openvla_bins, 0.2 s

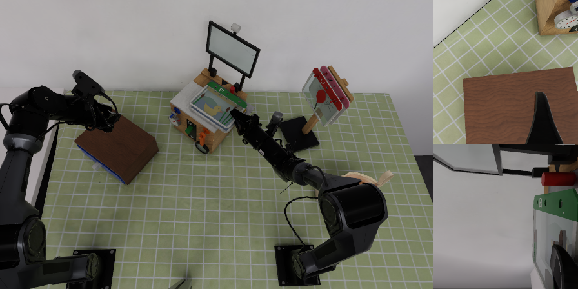R 57 -94 783, -62 -72 32, -7 45 89, 4. L -286 -85 698, 38 -9 92, 78 56 -27, 30. Camera 851, 7 -44 -90

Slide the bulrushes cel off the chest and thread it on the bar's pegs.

128 129 128 128 128 128 0 128 128 128 128 128 128 77
